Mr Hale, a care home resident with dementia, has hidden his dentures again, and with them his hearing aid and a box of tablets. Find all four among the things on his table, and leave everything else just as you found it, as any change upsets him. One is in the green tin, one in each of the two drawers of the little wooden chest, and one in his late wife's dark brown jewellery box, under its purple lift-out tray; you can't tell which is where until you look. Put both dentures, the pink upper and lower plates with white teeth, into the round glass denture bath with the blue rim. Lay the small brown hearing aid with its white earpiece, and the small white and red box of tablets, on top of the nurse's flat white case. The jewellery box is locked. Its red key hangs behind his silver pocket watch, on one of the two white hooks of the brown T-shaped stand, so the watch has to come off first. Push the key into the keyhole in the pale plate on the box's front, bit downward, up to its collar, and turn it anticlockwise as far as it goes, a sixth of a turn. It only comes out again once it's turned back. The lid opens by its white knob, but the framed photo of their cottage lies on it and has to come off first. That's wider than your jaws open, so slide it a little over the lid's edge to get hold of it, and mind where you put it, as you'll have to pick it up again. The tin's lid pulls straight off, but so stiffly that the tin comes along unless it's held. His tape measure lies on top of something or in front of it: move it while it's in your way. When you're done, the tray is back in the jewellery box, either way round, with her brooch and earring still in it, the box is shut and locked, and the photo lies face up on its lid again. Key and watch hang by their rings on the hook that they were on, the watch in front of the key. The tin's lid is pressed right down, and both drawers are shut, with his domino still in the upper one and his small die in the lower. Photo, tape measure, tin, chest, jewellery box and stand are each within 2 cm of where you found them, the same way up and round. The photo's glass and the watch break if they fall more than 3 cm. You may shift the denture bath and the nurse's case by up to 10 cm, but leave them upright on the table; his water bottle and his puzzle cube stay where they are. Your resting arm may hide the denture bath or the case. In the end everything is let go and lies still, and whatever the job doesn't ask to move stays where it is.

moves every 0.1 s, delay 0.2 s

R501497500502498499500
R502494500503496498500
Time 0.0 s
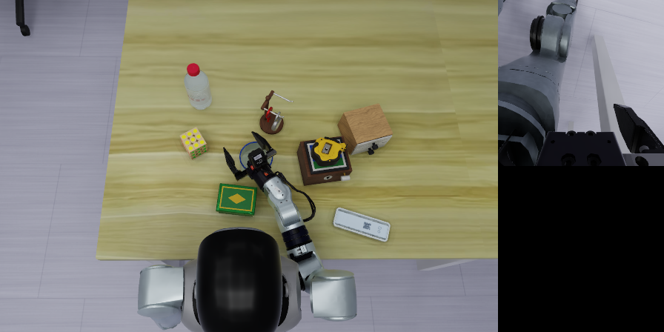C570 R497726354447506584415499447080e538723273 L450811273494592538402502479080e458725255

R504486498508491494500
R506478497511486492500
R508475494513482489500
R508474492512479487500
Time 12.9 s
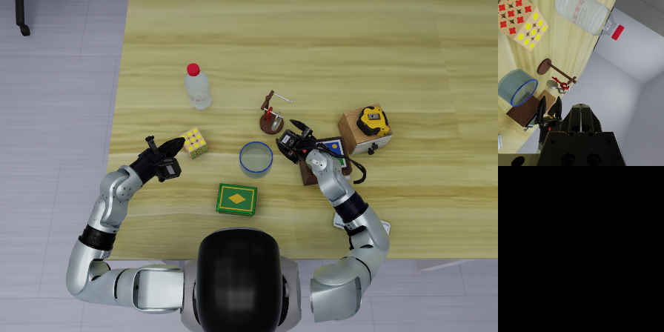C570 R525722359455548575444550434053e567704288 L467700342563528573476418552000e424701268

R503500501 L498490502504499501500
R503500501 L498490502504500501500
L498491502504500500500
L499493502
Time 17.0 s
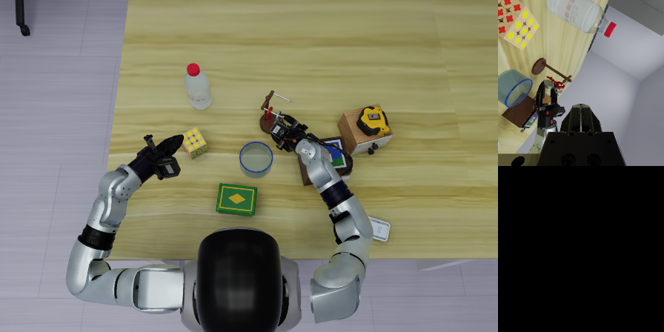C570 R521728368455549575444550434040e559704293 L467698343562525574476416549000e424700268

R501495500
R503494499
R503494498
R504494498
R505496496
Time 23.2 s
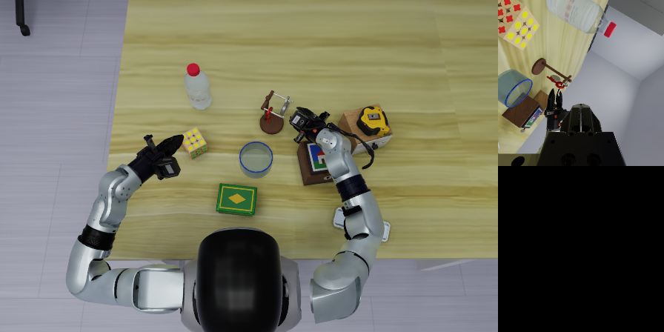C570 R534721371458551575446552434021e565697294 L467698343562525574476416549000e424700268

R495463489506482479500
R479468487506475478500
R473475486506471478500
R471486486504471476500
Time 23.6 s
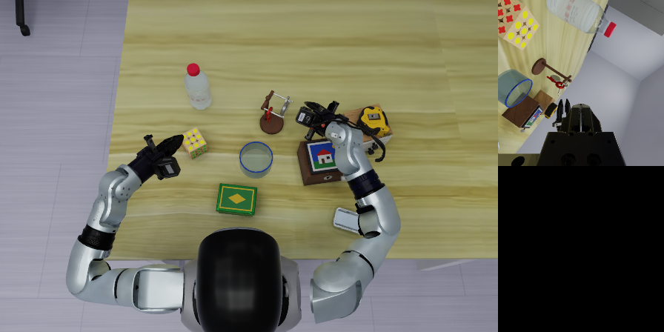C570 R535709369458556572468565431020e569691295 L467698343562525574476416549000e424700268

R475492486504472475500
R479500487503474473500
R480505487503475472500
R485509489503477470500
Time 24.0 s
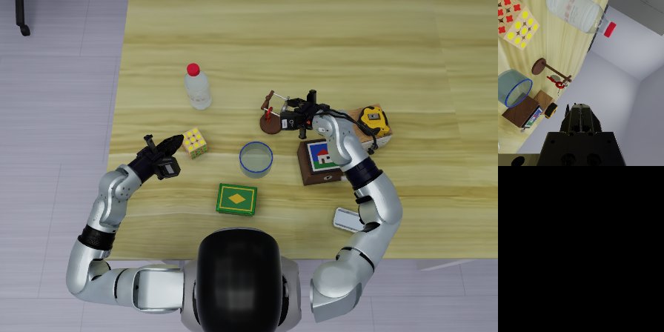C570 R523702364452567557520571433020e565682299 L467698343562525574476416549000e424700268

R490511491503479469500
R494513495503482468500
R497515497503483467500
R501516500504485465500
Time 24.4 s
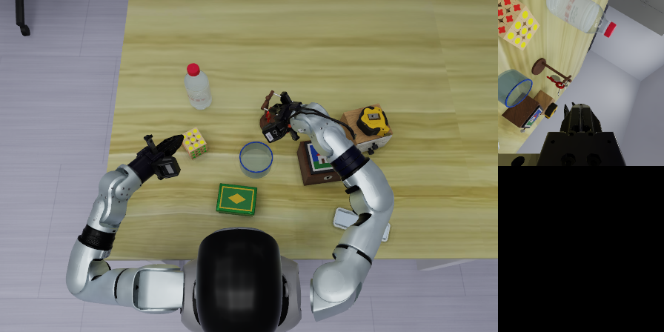C570 R516705360465581546563557447020e559677304 L467698343562525574476416549000e424700268

R503516503505487464500
R504515506506490466500
R506514508507493468500
R507511509508496475500
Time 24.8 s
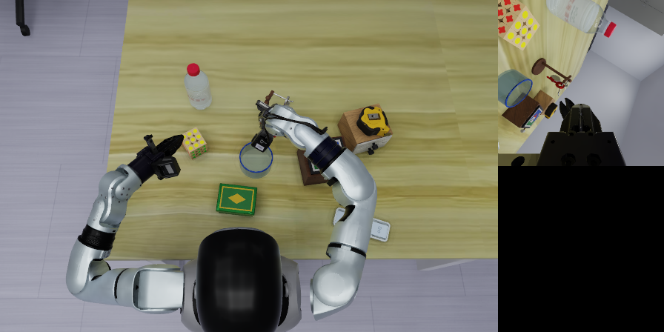C570 R513709359488588545588531463020e550674307 L467698343562525574476416549000e424700268

R505508510508497480500
R505505508506499487500
R504502507504500491500
R504500505502501496500
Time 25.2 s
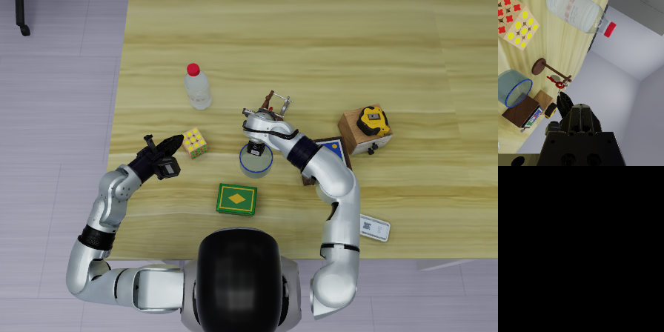C570 R513714361510585551596505473020e543673308 L467698343562525574476416549000e424700268

R503499503
R503499502
R502499502
R502499502
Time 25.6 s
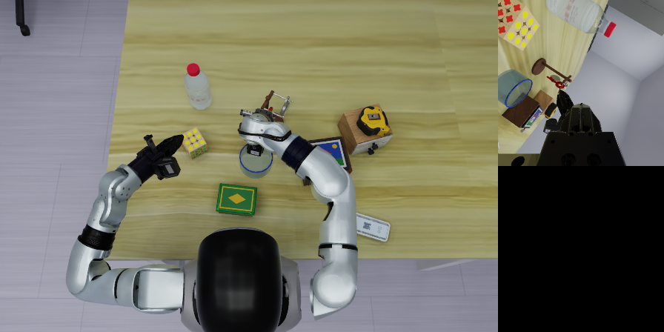C570 R513715362514584553596500474020e540673308 L467698343562525574476416549000e424700268

R502499502
hold
hold
hold
hold
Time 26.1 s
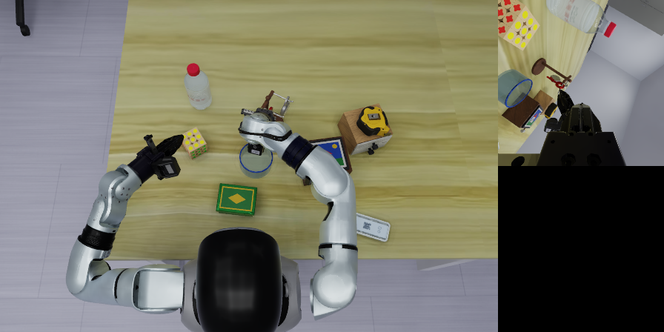C570 R514714362515583553596500473020e540673308 L467698343562525574476416549000e424700268

hold
R501504502
R501509505
R502513507
R504514508
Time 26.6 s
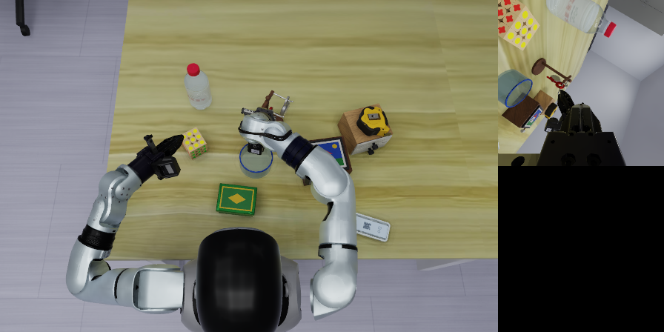C570 R514715363514583554596501472020e540674308 L467698343562525574476416549000e424700268

R506514508
R506514508
R506515508
R506515508
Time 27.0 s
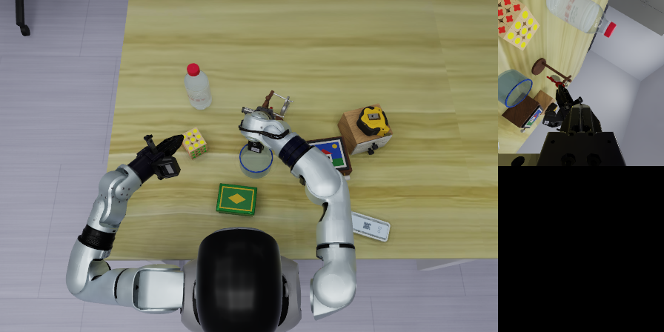C570 R514719366514583554596502472020e537676308 L467698343562525574476416549000e424700268

R506510505
R506506502
R504503500
R503503500
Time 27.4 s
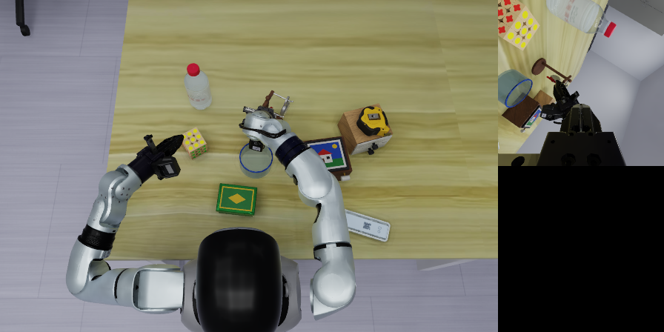C570 R515722368514583553596502472020e534677308 L467698343562525574476416549000e424700268

R503503500
R504503500
R502502500
hold
hold
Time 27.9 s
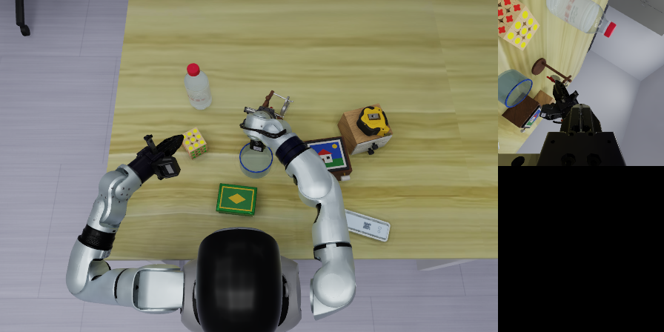C570 R515723368515583553596501472020e534677308 L467698343562525574476416549000e424700268

hold
hold
R499500500500500500481
R499500500500501500481
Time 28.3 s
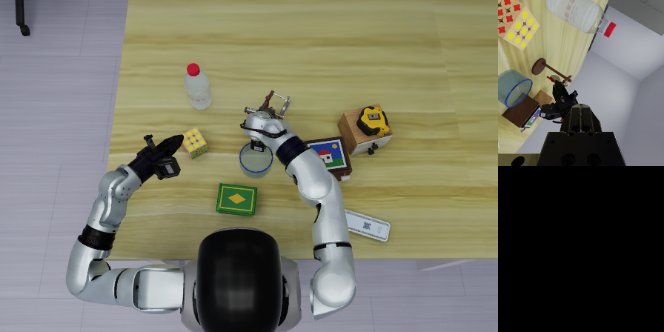C570 R516723368515583553596500472020e534677308 L467698343562525574476416549000e424700268

R500500500500501500493
hold
hold
hold
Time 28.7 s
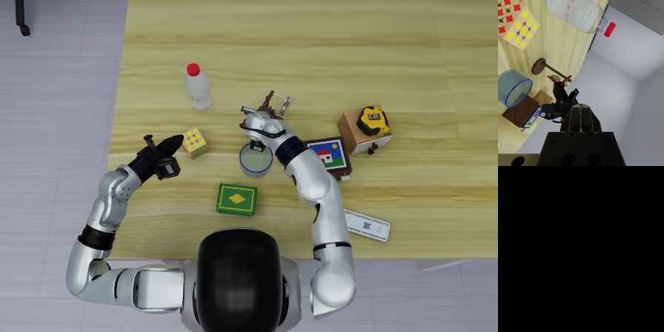C570 R516723368515583553596500472005e534677308 L467698343562525574476416549000e424700268

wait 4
R500497500
R500494499500501500496
R503493498
R504493498
R505495497
R505498496
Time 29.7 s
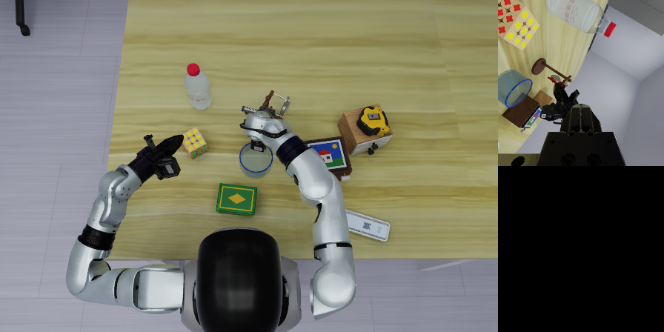C570 R517722367516583553596500471005e535677308 L467698343562525574476416549000e424700268

R506500495
R506500495
R505499495
R505499495
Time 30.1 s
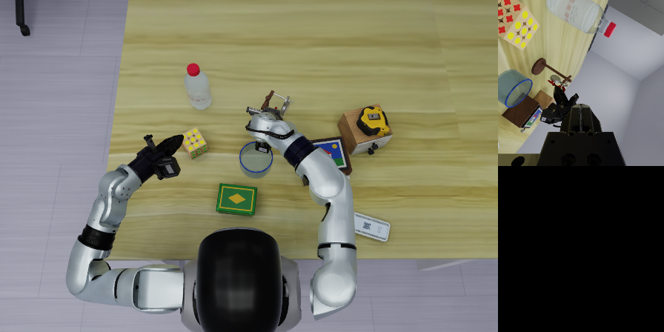C570 R519721366517583553596499471005e540676308 L467698343562525574476416549000e424700268

R506499495
R506499495
R505497496
R504496496
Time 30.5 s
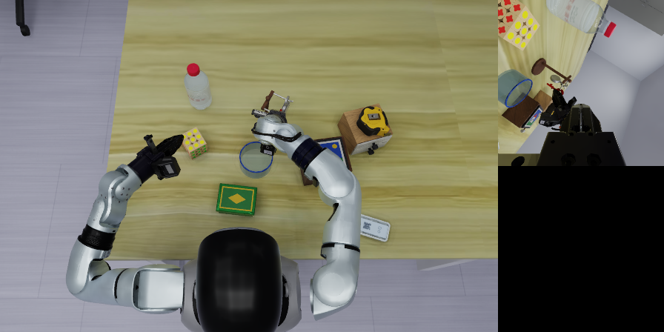C570 R522721365517583553596499471005e545676308 L467698343562525574476416549000e424700268

R504496496
R504497496
R505497495
R506498495
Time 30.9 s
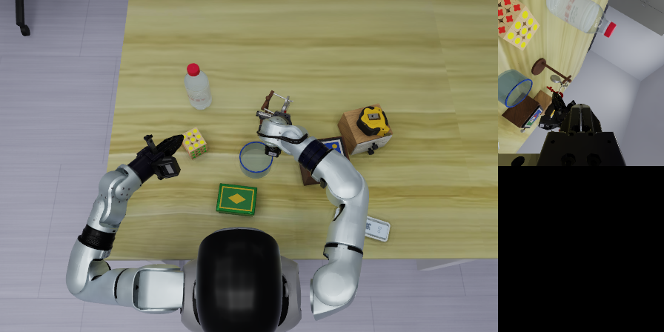C570 R525720363517583553596499471005e548676307 L467698343562525574476416549000e424700268

R507498494
R507499494
R505497494499502505496
R503495494498504508496
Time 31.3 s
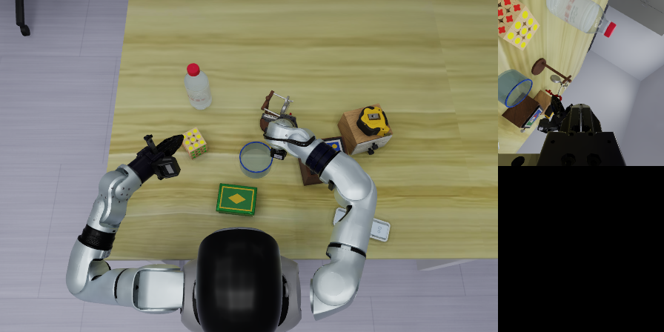C570 R529720361517583553596499471005e553676306 L467698343562525574476416549000e424700268

R499494489495508516496
R496495484492510523496
R488495478490511532496
R480494475489511537496
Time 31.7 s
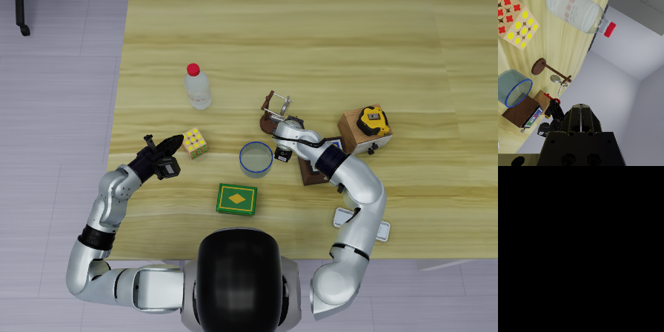C570 R531719358510587548592511462005e558677304 L467698343562525574476416549000e424700268

R473490475488510540496
R470486476489510541496
R472482478489510541496
R474479479490511540496
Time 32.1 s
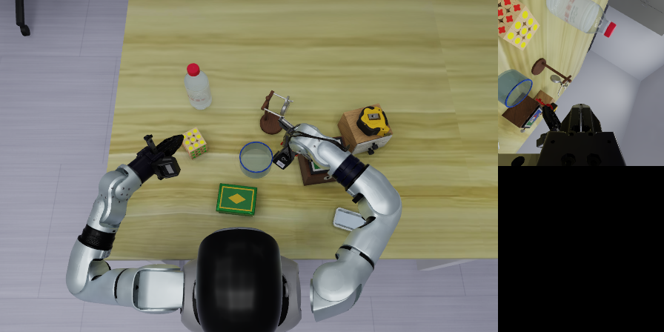C570 R526719350482591537577537448005e565680300 L467698343562525574476416549000e424700268

R477474482490512540496
R481472483490513540496
R487470486490515539496
R492469487490516538496
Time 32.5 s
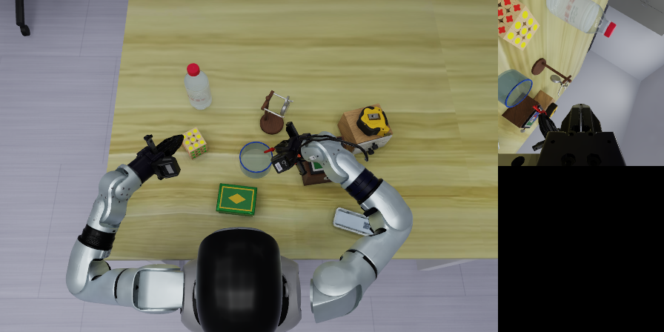C570 R518715342443576532539559430005e573685292 L467698343562525574476416549000e424700268

R498470489491517535496
R503471491491518533496
R509475492491519530496
R513478493490520528496
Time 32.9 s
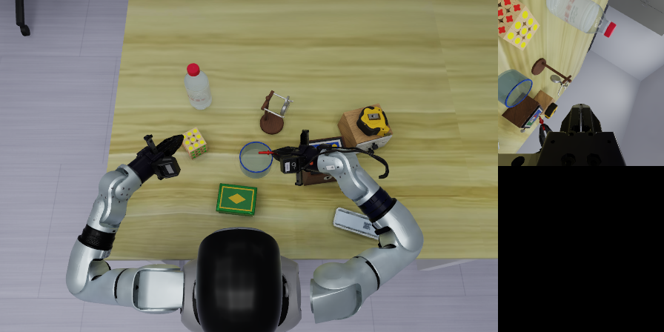C570 R517709338426555538502558419005e578689285 L467698343562525574476416549000e424700268

R517483493491520524496
R519485494491520522496
R522491493491521518496 L501501504
R524495492490522516496 L503503507500499499500
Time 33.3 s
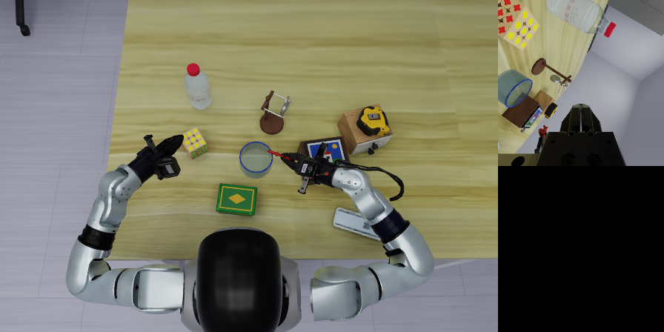C570 R524706334423536553461540417005e583691272 L467698343562525574476416549000e424701269

R525500489490522513496 L510509515501500497500
R526503488490522511496 L515514522501500495500
R526506487490522508496 L527519527502503496500
R527508486490522506496 L537524527501506497500
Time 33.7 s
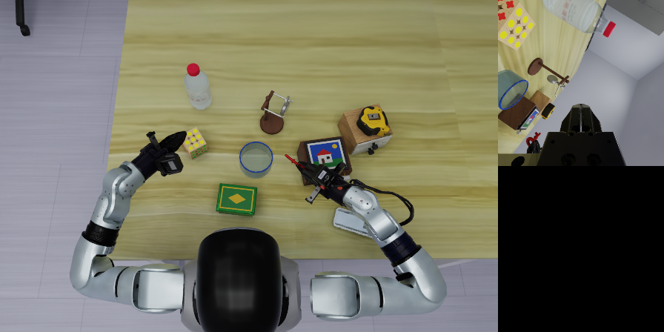C570 R534710330435535568434518427005e585689260 L470699347563521575472416547000e426703273

R528512483490523503496 L550526523501509500500
R530516481489524501496 L558526520502511503500
R530519481489524499496 L566524513503514507500
R530521480489524498496 L570522508504516509500
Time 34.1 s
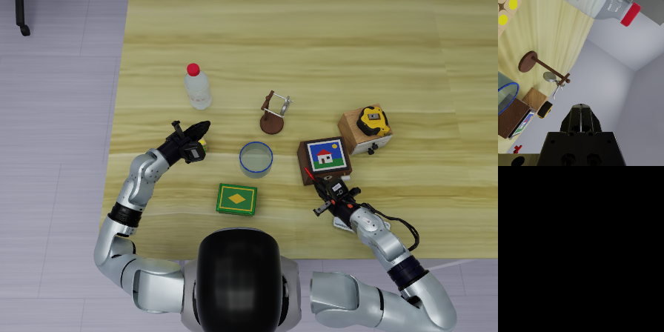C570 R544717322455544578415504448005e585686249 L486705356570517569473416548000e435708284

R526522484491523498496 L574521499506518512500
R523522488493521499496 L575520493508519513500
R514519496496516500496 L574519486510520516500
R507518498497511501496 L573519481512521518500
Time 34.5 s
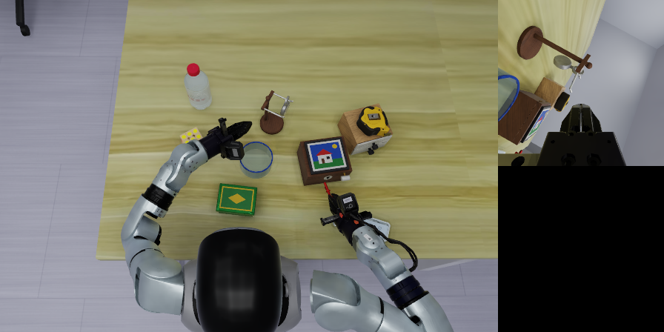C570 R554724317479553582403501474005e583687242 L511711356581520555492411545000e448708294

R503512500499506501496 L568518477514521519500
R502509498499503500496 L561519475515521519500
R500506502e502500505 L547516477513518516500
R499504505e502501509 L537514480512515514500
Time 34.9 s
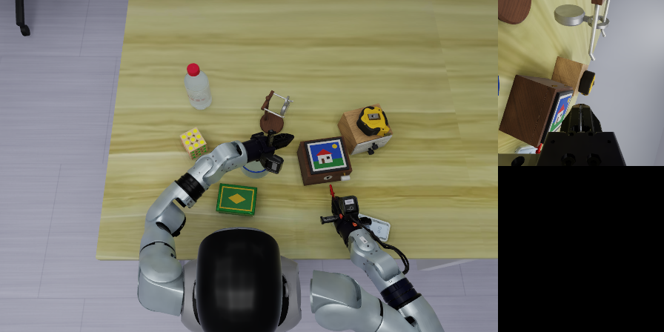C570 R555729317486555582401499483005e582691242 L532716350587528540516406531000e459706301

R498505506 L524509485509510510500
R498506505 L516506489506507507500
R499506502 L510501493504504503500
R500506498 L507498495502503501500
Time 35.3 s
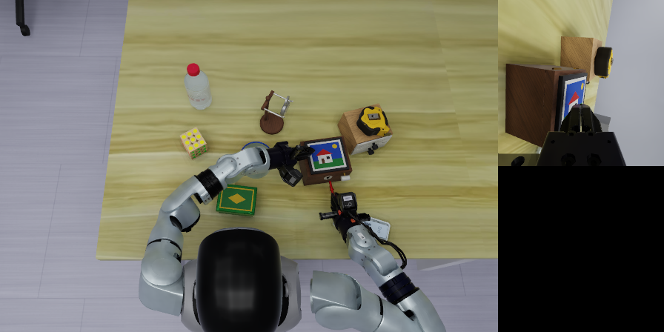C570 R555729321487553584401501484005e582692245 L543721344588537531534407515000e467703303

R500504496 L506497496502503500500
R500501497 L506496497502503500500
R500501497 L505496497
R500501497 L506496496
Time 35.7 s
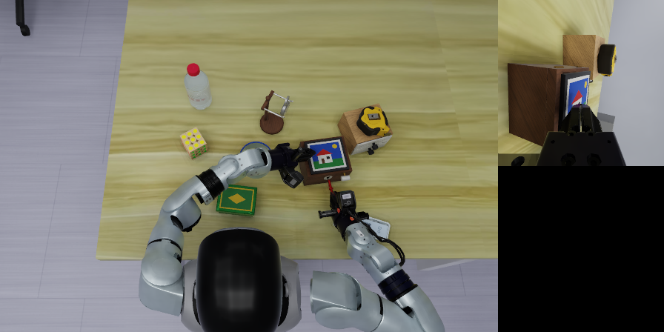C570 R555731321487555583401500484005e582693246 L544722343588537531535407514000e467702303

L505497496
L502498499
hold
hold
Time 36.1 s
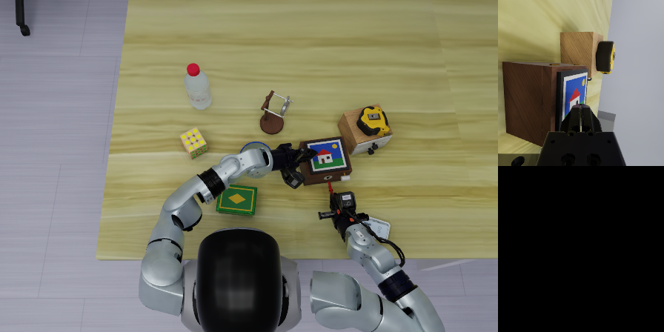C570 R555731320487555582401500484005e582693246 L545721342588537529535407512000e468702303

hold
hold
L500506500
L501511500
L501514500
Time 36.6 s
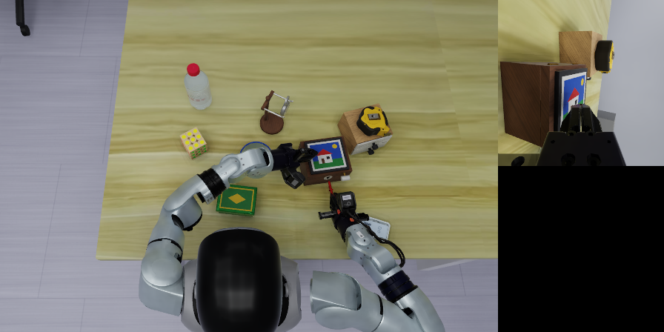C570 R555731320487555583401500484005e582693245 L545721342588537529535407512000e468702303

L499516500
L499515500
L499515499
L498512499
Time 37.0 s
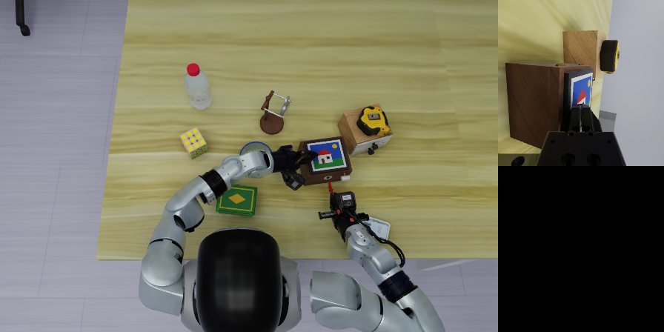C570 R555731320487555583401500484005e582693245 L546724343589535529534407511000e469702303

L497511499498499503500
L497511498497499504500
L497511498498499504500
L497511498498500503500
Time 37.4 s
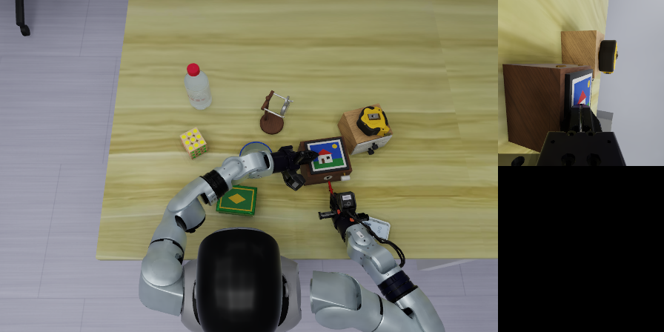C570 R555731320487555582401500484005e582693245 L546724343589534530532406510000e470702303

L497511498498500503500
L497511498497500503500
L497511498497499504500
L496511498498499504500
